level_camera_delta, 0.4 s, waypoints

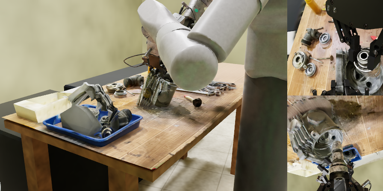R 106 175 1076, -44 79 -43, 54 -15 -83, 19. L 39 232 1061, 0 65 76, 85 40 -35, 17. Camera 373, 0 30 96, 100 0 0

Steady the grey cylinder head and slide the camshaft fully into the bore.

R511511493537468535481 L500500500500500500483
